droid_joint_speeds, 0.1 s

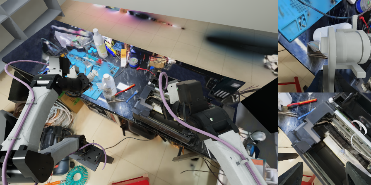R joints 44 97 99 -54 -2 -1, 315 -1 268, 41 44 -79, 71 -70 -2, 53. L joints 27 65 62 -56 17 -35, 271 391 211, 56 -4 -83, 68 -54 49, 11. Camera 48 8 783, 45 21 -87, 43 -90 0

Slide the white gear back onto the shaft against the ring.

[-0.01, 0.02, 0.02, -0.01, 0.00, -0.01, 0.40, 0.08, 0.38, 0.22, 0.02, -0.43, 0.02, 1.00]
